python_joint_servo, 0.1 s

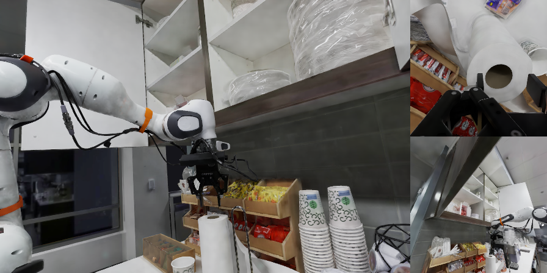R joints 3 -11 -16 -120 4 116 -49, 518 -101 330, 11 9 -99, -56 83 1, 56. Camera 15 -633 447, 68 72 15, 73 -68 -9
arm.servo_j([0.058, -0.191, -0.276, -2.099, 0.061, 2.018, -0.848])
arm.gripper.move(0.056)

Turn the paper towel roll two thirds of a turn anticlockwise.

arm.servo_j([0.057, -0.153, -0.305, -2.074, 0.118, 2.059, -0.943])
